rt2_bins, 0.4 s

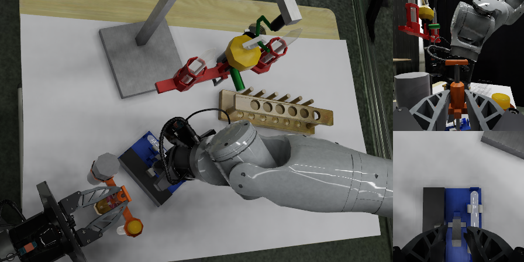R 301 -88 64, 20 17 -96, 62 -78 -1, 25. L 224 34 177, 41 -91 10, -91 -41 -2, 16. Camera 149 203 924, 22 -38 -90, -10 -93 37

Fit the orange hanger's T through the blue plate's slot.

0 128 129 128 128 128 129 255 128 128 128 128 128 128 255
